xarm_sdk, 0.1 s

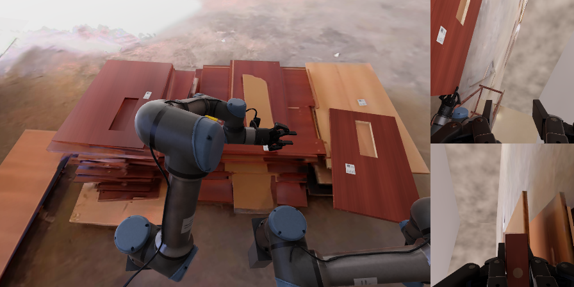R 58 -987 84, 77 -63 -6, -9 -1 -100, 19. L 363 -370 398, -3 -99 -14, 29 -14 95, 45. Camera -198 -14 1201, 57 -2 -82, -6 -100 -2
right.set_servo_cartesian([57.6, -987.2, 83.6, -93.7, -3.9, -128.9])
right.set_gripper_position(189)
left.set_servo_cartesian([362.6, -370.1, 398.4, 98.4, 16.7, 0.9])
left.set_gripper_position(435)

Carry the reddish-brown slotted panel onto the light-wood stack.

right.set_servo_cartesian([57.6, -988.1, 72.5, -93.6, -3.0, -128.7])
right.set_gripper_position(0)
left.set_servo_cartesian([362.4, -370.1, 398.4, 98.5, 16.8, 1.0])
left.set_gripper_position(430)
